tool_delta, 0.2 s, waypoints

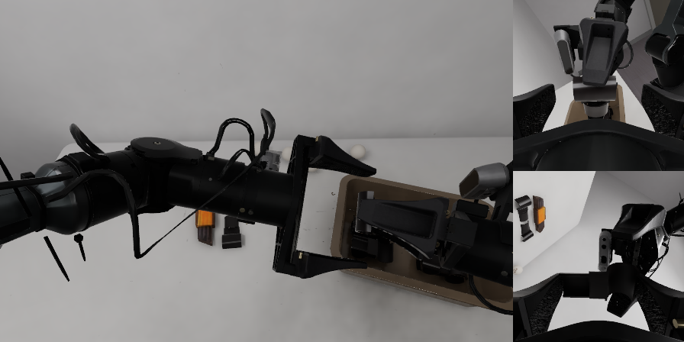R 130 286 178, -87 18 46, -38 -85 -37, 80. L 104 270 171, 97 21 -10, -19 46 -87, 93. Camera 586, -1 75 66, 100 2 0

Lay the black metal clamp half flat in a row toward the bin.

R500500500500500500489 L505499498501501501501
